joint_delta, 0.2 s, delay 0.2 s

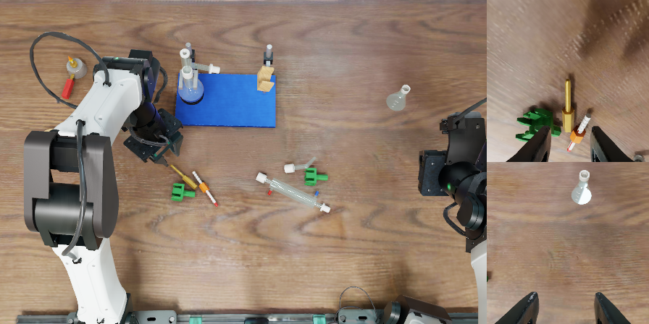R joints -16 59 46 -39 -11 -13, 283 -301 196, 64 0 -77, 0 -100 0, 37. L joints -6 120 85 -68 15 -51, 333 176 58, -23 -23 -95, 73 -68 -1, 27. Camera 31 33 906, 32 -1 -95, -1 -100 1

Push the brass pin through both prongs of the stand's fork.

R500500500500500500501 L503510502497511500501
